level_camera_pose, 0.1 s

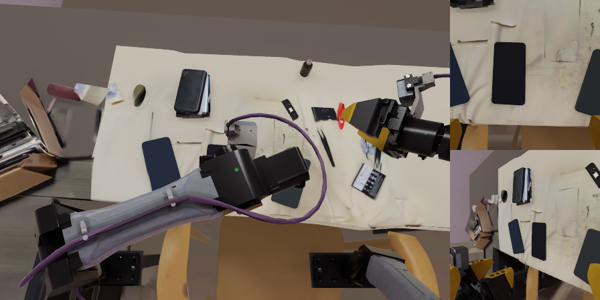R 247 548 225, -70 56 45, 62 79 -2, 92. L 23 633 162, -3 90 43, 100 4 -2, 92. Camera 823, 0 95 30, 100 0 0
R562637306430556545562579498092 L506658290497590543600504498092

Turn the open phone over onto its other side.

R562637306430556545562579498093 L506656291499589545600501499093
